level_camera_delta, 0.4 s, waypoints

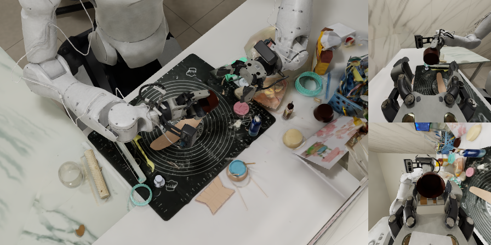R 62 1168 659, 94 9 34, -7 99 -9, 69. L 131 1150 700, -79 -18 -59, -60 0 80, 90. Camera 1424, 0 89 45, 100 0 0

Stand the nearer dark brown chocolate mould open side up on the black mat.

R490521492482492514459 L540492527500501500499
